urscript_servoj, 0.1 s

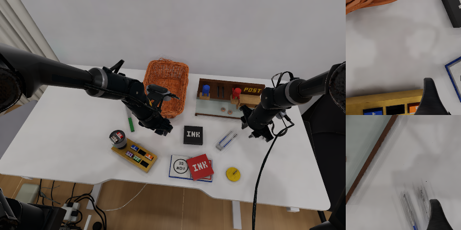R joints 5 122 -60 -2 24 61, 361 -282 75, 10 -1 -99, -82 -57 -8, 33. L joints -36 115 -64 -15 27 1, 303 43 133, 11 -25 -96, -46 -87 17, 43. Camera -1 -35 681, 55 6 -83, 10 -99 0
servoj([0.0866, 2.1343, -1.0543, -0.0412, 0.4182, 1.0715]) # right
rq_move(170) # right
servoj([-0.6232, 2.0117, -1.1152, -0.2685, 0.4723, 0.0203]) # left
rq_move(146) # left

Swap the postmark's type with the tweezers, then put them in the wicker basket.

servoj([0.0263, 2.1130, -1.0755, -0.0337, 0.4408, 1.0676]) # right
rq_move(169) # right
servoj([-0.8008, 2.1676, -1.1329, -0.4062, 0.0932, 0.1339]) # left
rq_move(148) # left
